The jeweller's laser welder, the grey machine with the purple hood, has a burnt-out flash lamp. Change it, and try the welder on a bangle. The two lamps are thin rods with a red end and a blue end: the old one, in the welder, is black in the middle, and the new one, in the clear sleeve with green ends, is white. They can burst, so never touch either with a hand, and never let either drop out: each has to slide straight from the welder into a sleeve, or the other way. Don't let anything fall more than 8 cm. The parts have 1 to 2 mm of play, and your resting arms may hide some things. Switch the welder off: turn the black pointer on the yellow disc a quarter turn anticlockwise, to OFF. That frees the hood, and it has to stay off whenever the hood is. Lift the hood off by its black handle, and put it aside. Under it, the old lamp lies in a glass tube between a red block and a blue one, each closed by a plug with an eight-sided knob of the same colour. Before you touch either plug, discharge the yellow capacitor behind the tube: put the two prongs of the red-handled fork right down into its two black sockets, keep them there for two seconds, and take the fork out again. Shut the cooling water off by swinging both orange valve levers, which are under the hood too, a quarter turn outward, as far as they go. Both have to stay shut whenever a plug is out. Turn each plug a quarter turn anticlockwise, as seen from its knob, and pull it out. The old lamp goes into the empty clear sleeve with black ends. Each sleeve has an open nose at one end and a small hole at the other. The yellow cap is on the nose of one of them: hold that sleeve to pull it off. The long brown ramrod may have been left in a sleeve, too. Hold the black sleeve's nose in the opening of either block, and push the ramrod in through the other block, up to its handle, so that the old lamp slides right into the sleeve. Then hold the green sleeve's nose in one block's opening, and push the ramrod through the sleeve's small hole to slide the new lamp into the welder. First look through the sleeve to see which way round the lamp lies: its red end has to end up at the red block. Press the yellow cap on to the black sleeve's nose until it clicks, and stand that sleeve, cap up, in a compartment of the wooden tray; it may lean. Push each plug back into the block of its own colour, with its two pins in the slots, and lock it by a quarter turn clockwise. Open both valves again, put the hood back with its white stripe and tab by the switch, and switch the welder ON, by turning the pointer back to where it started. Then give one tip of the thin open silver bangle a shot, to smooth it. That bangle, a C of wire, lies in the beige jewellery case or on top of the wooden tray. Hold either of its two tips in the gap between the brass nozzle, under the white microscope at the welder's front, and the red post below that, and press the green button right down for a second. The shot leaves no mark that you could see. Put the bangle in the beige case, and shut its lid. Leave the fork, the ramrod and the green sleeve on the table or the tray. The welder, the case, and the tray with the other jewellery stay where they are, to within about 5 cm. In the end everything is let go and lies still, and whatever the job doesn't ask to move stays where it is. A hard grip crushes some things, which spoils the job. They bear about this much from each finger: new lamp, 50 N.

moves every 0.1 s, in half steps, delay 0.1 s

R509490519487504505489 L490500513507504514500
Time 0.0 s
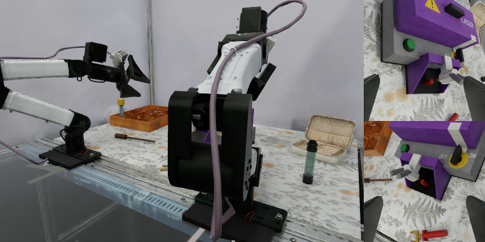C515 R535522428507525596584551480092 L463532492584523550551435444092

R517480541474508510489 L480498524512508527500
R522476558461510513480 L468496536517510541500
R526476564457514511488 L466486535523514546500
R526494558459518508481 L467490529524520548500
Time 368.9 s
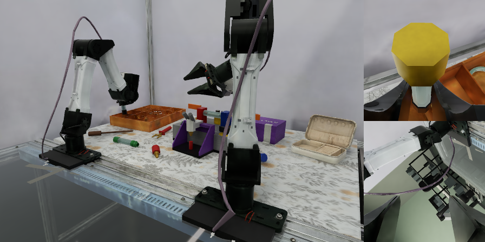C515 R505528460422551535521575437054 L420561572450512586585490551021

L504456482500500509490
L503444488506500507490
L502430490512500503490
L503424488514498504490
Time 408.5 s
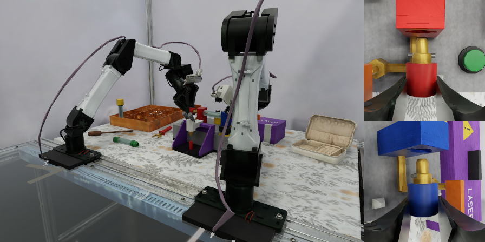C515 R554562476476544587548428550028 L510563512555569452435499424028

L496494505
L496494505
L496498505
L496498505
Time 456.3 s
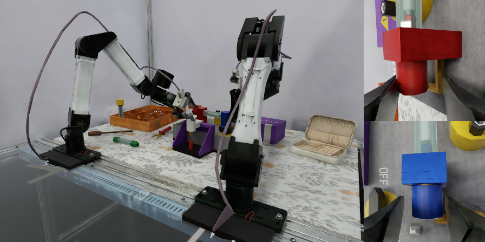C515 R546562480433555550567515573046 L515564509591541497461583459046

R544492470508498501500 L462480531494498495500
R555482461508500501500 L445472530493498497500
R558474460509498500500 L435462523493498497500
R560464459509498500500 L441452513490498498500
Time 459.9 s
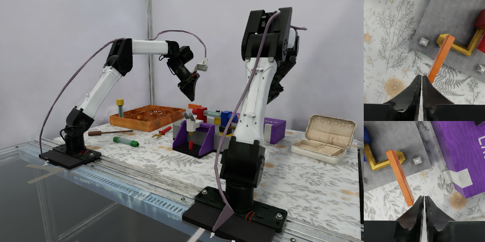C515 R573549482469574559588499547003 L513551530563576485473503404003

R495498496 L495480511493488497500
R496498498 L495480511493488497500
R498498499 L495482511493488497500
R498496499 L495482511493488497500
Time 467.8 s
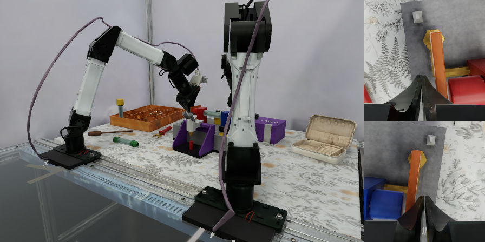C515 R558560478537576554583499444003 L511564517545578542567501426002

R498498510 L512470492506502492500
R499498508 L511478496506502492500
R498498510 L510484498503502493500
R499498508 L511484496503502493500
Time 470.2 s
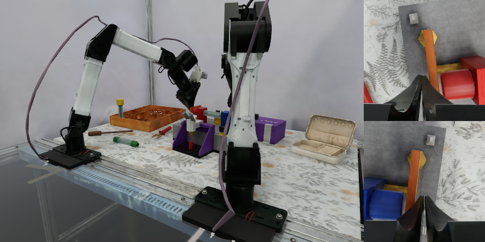C515 R557560478537576554583499444003 L511559515549576543566500425002

R515406487511502496514 L461438498
R527418508510504493513 L472468505
R537442534509506491532 L459482494502508505500
R545468547507508490524 L439484484503514503500
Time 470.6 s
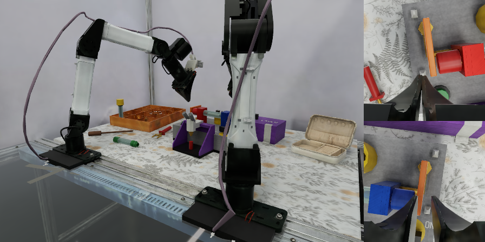C515 R557545481537569562583505445019 L508548513552574543565498424002

R548490548503510488517 L421476475504518502500
R559498555505512485527 L415468475505522498500
R566490563510514483526 L420468479506526496500
R571484567515516482519 L427484482504528500500
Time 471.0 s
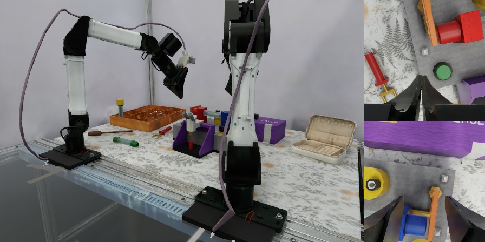C515 R560543491539565565583506444055 L499543507557572539559497419002

R576490570515516481522 L443502485506530501500
R579498569515516481520 L457512487507532499500
R578502566514516480515 L467520490508532497500
R579512564512516479508 L485526500509534495500
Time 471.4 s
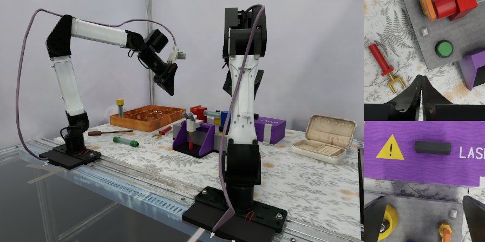C515 R565544504544558568581507442085 L490541503564570532548496412002

R575516558511516481507 L499524506512532492500
R573516548508516482505 L510526511512530492500
R568512535507514484500 L510526511510526492500
R562510519502512486500 L508524512510520493500
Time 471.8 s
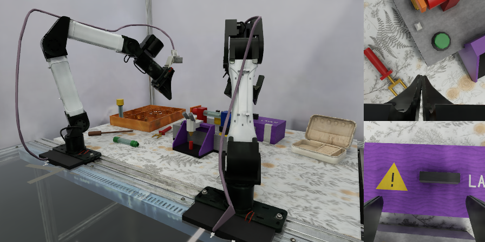C515 R569550515548553570580507440091 L489545502570567524535497406002

R556508508499512487500 L506526516509516495500
R552508502497512488500 L504526515507514499500
R549510498496510489500 L503526517506512501500
R547512493494510489500 L501528518504510502500
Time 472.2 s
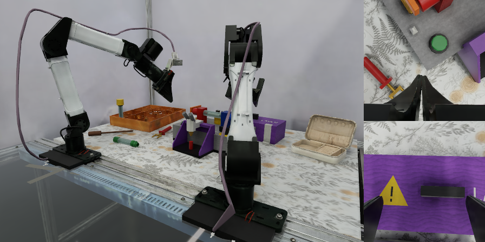C515 R571553519550551570579507439091 L490547502574565520527498404002

R548512491494510489500 L499534517503508503500
R548512491494510489500 L497542516502506505500
R547510493493510490500 L499544517501506507500
R546508490493510490500 L499542517501506507500
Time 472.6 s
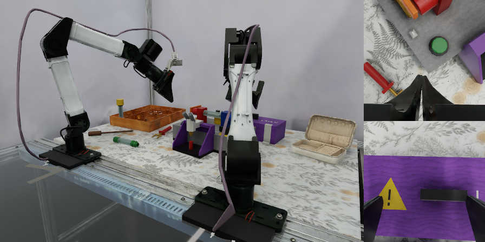C515 R572556520551551569579506438091 L491547502575563518524499403002

R545502488495510491500 L497536516499504506500
R545500483495510491500 L495532515
R543498482495508491500 L495530515
R543498482495508491500 L495530515
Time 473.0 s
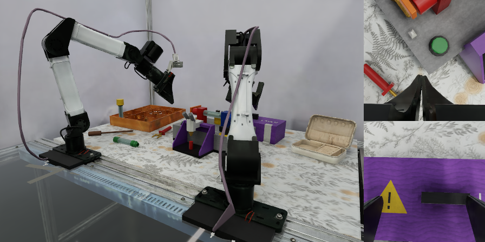C515 R572556521551551569578505438091 L491548502575564517522499402002

R543498482493508490500 L493530515
R541500481493508490500 L493530515
R541500481493508490500 L493530515
R541500481493508490500 L493530515
R541500481493508490500 L493530515
R541500481495510491500 L493530515
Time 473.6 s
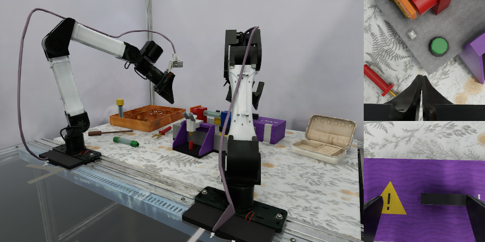C515 R573556522551550570579505438091 L491548502575563517522499402002

R541500481494510493500 L494528513
R541500481494510493500 L496518509
R540502481493510492500 L498506504
R540500481493510492500
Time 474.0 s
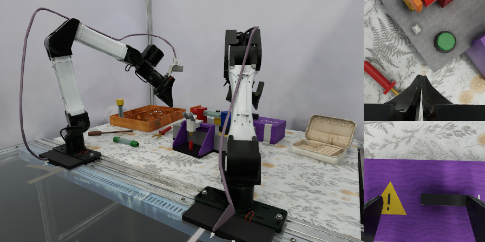C515 R573556522551550570579505438091 L490553504573566516522499403002

R541500481494510493500 L502496501
R540502481494508493500
R540502479493508492500
R540502481493508492500
R540502481493508492500
R540502481493508492500
R540502481493508492500
R540504479493508492500
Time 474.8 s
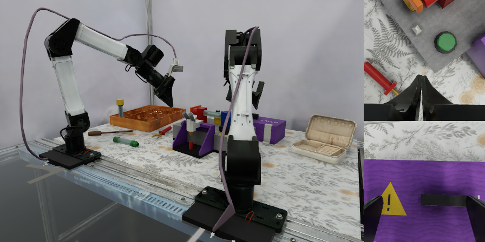C515 R573556522552550570578505438091 L490552504574566516522500402002

R537502482494508493500
R526502486495506496500
R512504488495504496500
R506504492
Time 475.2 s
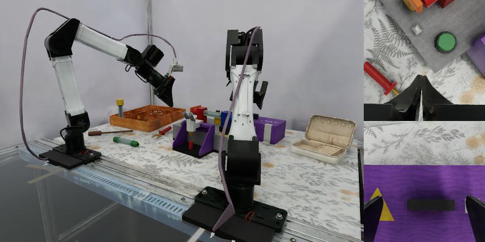C515 R577556520554550568577503436091 L490552504574566516522500402002

R506504492
R506504492
R506504492
R506504492
R503504493
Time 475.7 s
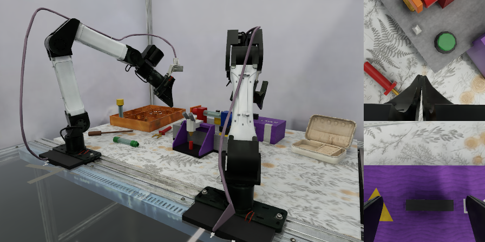C515 R577556520555549567577502436091 L490552504574566516522500402002

R503504493
R502504495
R501504494
R500504496
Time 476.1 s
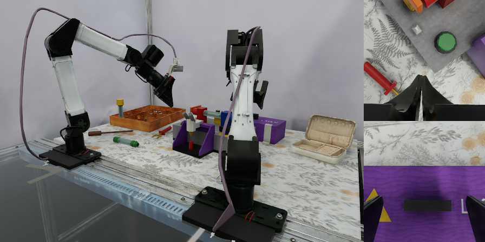C515 R578556520556549567576501435091 L490552504574566516522500402002

R500504496
R500504496
R500504496
R500504496
R500504496
R501524492
R504538491
R504542491497502501500
R504538495
R505530502
R505532504
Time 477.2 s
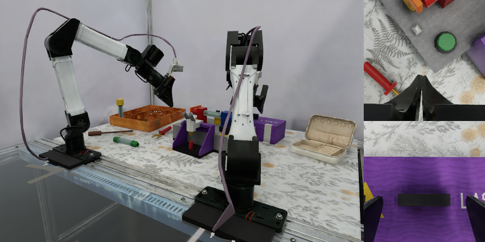C515 R578561518556551565576500435091 L490552504574566516522500402002

R505530504
R505528502
R504526502
R504526502
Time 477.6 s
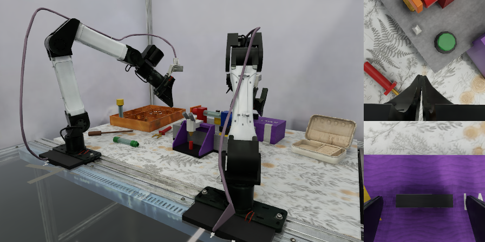C515 R578564518556551565576500435091 L490552504574566516522500402002

R504530502
R504530502
R504524500
R504516502
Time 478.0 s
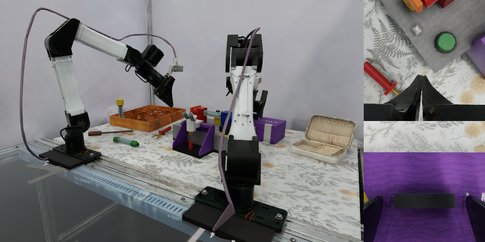C515 R578566518556551565576500435091 L490552504574566516522500402002

R504510502
R504510502
R504510502
R504510500
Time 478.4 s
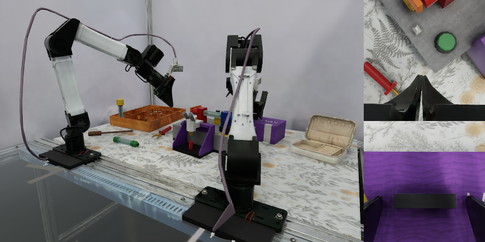C515 R578567519556551566576500435091 L490552504574566516522500402002

R504510500
R504512500
R504512500
R504510500
R504510500
R504512500
R503512499
R504512500
R504512500
R503512499
R504512500
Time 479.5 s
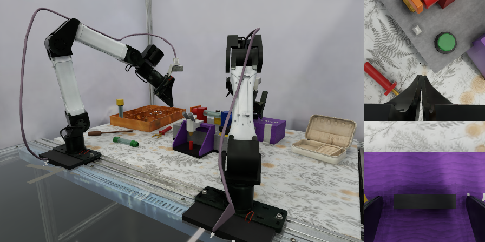C515 R578566519556551566576500435091 L490552504574566516522500402002

R504512500
R504512500
R503512499
R504512500
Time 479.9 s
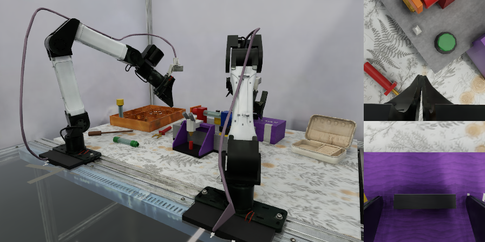C515 R578566519556550566576500435091 L490552504574566516522500402002

R503512499
R503510499
R503508499
R503508499
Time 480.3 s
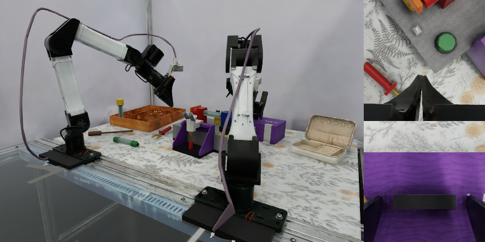C515 R578567519556550566576500435091 L490552504574566516522500402002

R503508499
R503508499
R503508499
R503508499
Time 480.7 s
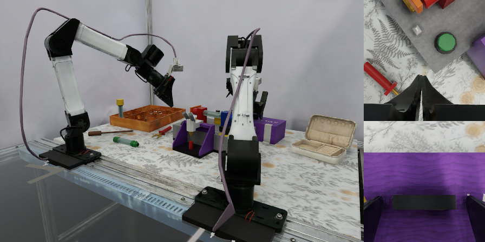C515 R578567519556550566576500435091 L490552504574566516522500402002

R500508500
R500504500
R498504499
R498504499
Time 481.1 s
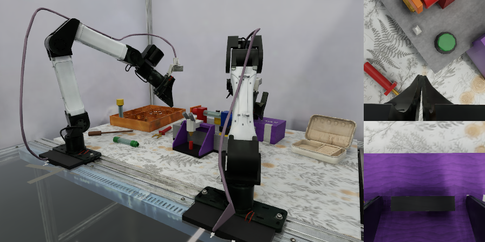C515 R579567519556550566576500435091 L490552504574566516522500402002

R498504499
R498504499497500501460
R498504499499500502460
R498504499497500501460
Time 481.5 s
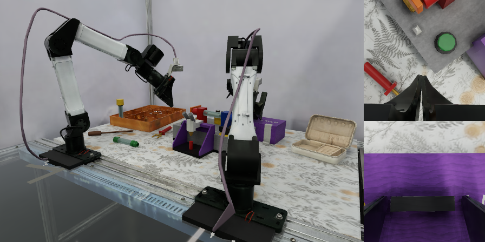C515 R579567519557550566576500435071 L490552504574566516522500402002

R496506498497500501460
R496506498497500501460
R496504498497500501460
R495492498
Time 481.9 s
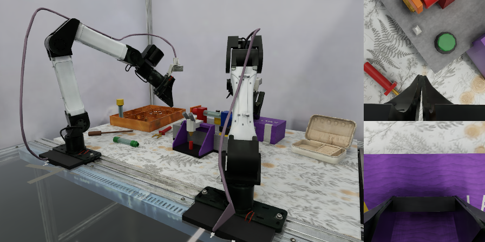C515 R579567519557550566576500435060 L490552504574566516522500402002

R493478497
R492466499499500502490
R490454498
R488442497
R486428498502500501490
R485412500
R482394501507498499490
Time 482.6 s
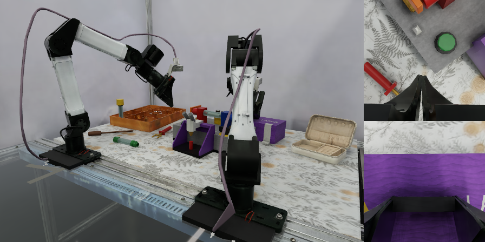C515 R579567518556552564575500434060 L490552504574566516522500402002

R481378503511498496490
R480362504515498496490
R481348507518498495490
R484352510520498494490
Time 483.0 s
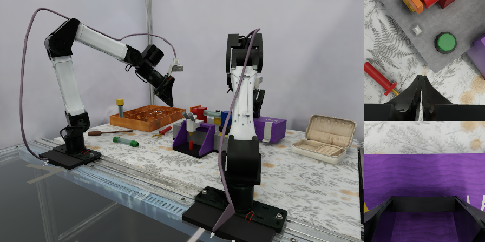C515 R578565517556555562575498434060 L490552504574566516522500402002

R482342511522500495490
R478342510522498495490
R479358508522498495490
R477354507522498495490
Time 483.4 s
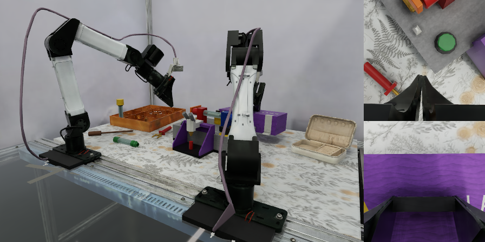C515 R578558518556554562575498434060 L490552504574566516522500402002

R475350502522498495490
R479358504521500496490
R476350500522500495490
R473346497521500496490
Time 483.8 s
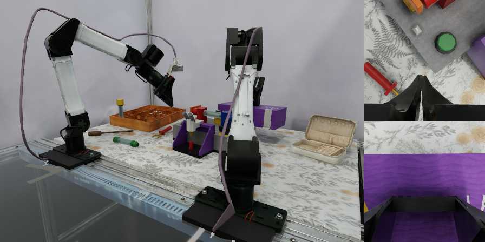C515 R577552518556553563575499434060 L490552504574566516522500402002

R476356496521500496490
R474350495521498496490
R474346490521500496490
R475358491521500496490
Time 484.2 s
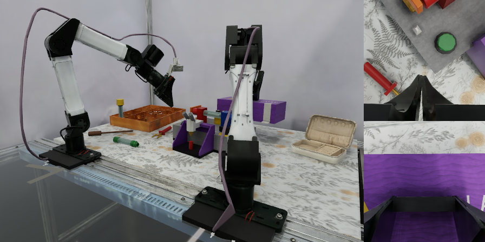C515 R576546518556553563575498434060 L490552504574566516522500402002

R474352490521500496490
R471354487521500498490
R470346484521500498490
R473362488521500498490
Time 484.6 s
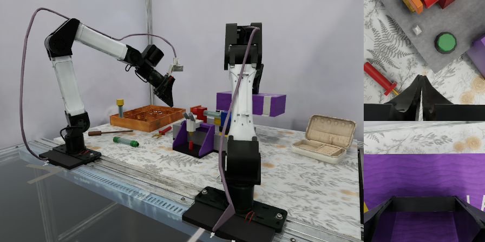C515 R575538518557552564575498434060 L490552504574566516522500402002

R475386487519500497490
R478408486516500498490
R481426485513500499490
R481432485512500499490
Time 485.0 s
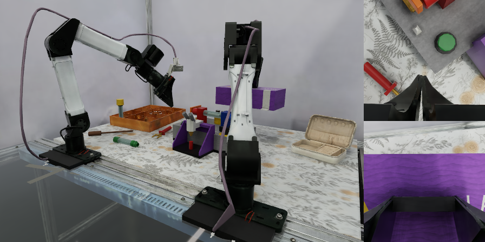C515 R574533518557552564575499434060 L490552504574566516522500402002

R480436486512500499490
R482436487513500499490
R482440487512500499490
R480444486511500500490
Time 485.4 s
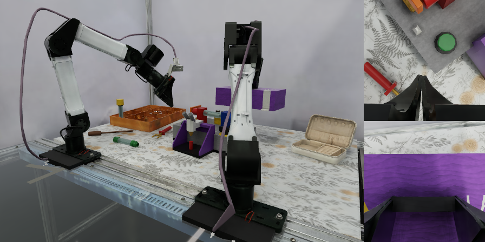C515 R574534517557553563575498434060 L490552504574566516522500402002

R480448486511500500490
R480450486509500500490
R482450487509500500490
R481442489512500499490
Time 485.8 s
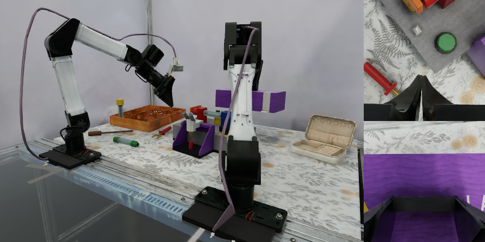C515 R574536516556554562575497434060 L490552504574566516522500402002

R482438492513500499490
R482438492513500499490
R482436492513500499490
R482434492513500499490
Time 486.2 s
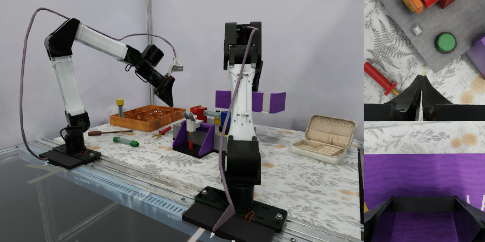C515 R574536516556555562575496434060 L490552504574566516522500402002

R482434492513500499490
R482434492513500499490
R482434492514500498490
R481434494514500498490
R484434493514500498490
R485436493513500499490
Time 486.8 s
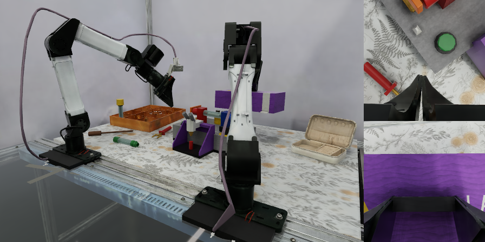C515 R573536516556555562575496434060 L490552504574566516522500402002

R490438493513500499490
R490438493513500499490
R490436493514500498490
R490436493514500498490
R490436493514500498490
R490436493514500498490
R490436493514500498490
R492442494513500499490
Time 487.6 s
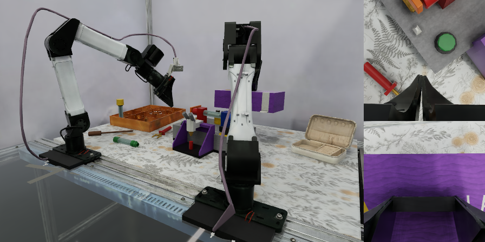C515 R573535516556554562576497435060 L490552504574566516522500402002

R493456497511500500490
R497482501
R500504504
R501512507
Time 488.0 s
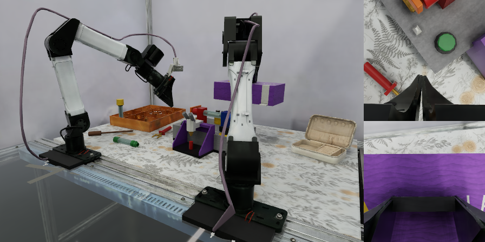C515 R572527514557550565576500434060 L490552504574566516522500402002

R501512507
R501512507
R501512507
R501512507
R501512507
R501512507
R501512507
R501512507
R480496495498502499490
R460482482499504497490
R439472470
R425460462500504496490
R424458450502506496490
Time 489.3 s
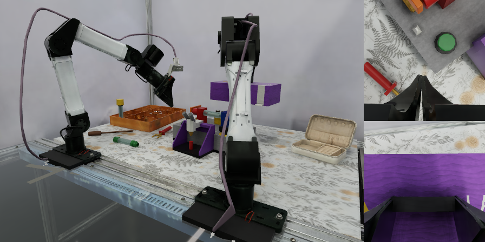C515 R566527514557550565575499434060 L490552504574566516522500402002

R430462442503508497490
R434486442501510498490
R436508447501510498490
R459516460498508499490
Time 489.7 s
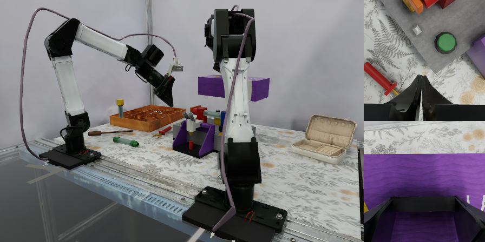C515 R552521509557548567575501434060 L490552504574566516522500402002

R464526468498506499490
R471520476503506499490
R472518474503508499490
R482504481505508498490
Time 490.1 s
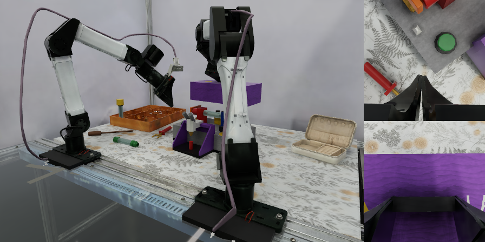C515 R545526505557550565575499434060 L490552504574566516522500402002

R480498486507504499490
R487500485504502500490
R492506483
R493504486
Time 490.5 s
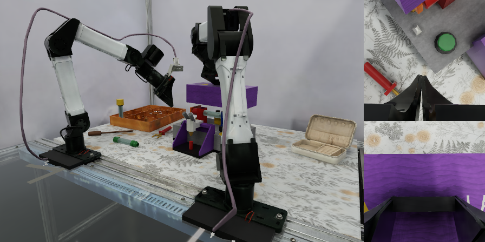C515 R541528504557550565575500434060 L490552504574566516522500402002

R491506487501502498490
R490504489
R491504487500502500490
R495506487
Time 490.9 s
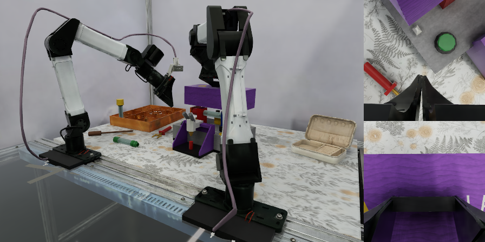C515 R539530503556551565575500434060 L490552504574566516522500402002

R499504487
R502504486
R503500488
R503498488
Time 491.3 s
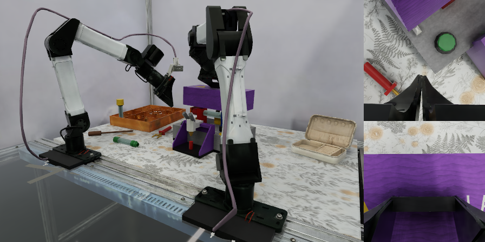C515 R538531503556551565575501434060 L490552504574566516522500402002

R503498488
R503498488
R503498488
R505496489
R503494493
